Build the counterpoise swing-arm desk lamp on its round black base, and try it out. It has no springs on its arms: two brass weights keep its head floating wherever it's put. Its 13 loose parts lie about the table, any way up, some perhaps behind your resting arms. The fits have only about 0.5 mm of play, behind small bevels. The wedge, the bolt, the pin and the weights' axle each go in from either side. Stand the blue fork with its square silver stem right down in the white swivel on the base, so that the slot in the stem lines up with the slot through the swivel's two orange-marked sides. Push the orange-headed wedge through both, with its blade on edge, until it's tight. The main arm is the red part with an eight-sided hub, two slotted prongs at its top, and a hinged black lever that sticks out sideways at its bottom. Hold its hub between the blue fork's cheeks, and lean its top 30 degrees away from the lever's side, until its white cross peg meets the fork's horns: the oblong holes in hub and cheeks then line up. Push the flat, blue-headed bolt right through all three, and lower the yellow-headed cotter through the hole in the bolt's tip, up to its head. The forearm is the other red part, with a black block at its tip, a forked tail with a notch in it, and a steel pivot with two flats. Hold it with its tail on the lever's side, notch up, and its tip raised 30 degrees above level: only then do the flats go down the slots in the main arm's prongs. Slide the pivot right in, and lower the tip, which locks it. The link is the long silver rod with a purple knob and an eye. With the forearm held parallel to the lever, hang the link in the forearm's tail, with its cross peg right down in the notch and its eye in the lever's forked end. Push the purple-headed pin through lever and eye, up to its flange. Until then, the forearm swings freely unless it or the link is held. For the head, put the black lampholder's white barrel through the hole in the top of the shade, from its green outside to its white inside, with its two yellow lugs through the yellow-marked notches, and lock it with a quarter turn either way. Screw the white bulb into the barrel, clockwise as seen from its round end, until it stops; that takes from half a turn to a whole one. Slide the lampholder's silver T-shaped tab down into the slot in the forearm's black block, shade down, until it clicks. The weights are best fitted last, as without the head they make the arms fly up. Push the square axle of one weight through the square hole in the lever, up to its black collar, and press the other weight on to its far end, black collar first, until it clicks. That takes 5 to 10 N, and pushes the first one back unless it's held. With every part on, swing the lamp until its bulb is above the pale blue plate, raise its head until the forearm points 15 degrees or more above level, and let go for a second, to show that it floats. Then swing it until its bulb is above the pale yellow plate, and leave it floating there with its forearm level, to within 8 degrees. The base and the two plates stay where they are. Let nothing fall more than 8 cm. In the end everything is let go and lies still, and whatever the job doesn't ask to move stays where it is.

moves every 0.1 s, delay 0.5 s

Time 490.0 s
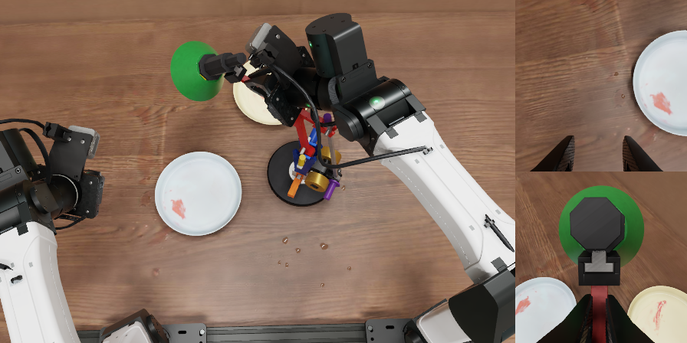C571 R501654343431557545555500584010 L433678309507588547598504479031

R526506521494532497491
R526506520495531497491
R522505516496526498491
R519504514497522498491
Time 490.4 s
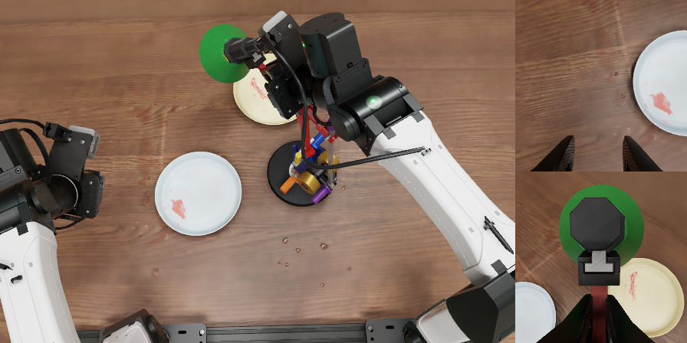C571 R507656348448563557575501567010 L433678309507588547598504479031

R513503511499516498491
R508502509500511498491
R505501507500507498491
R504502507500505498491
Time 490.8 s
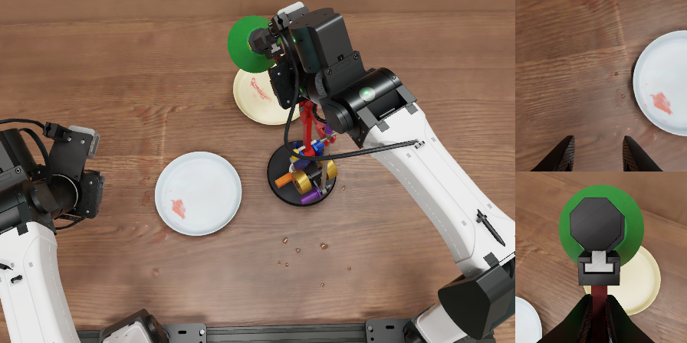C571 R514657353469569565591502542010 L433678309507588547598504479031

R503501506500504499491
R503501506500504499491
R503501505500504499491
R502501504501503499491
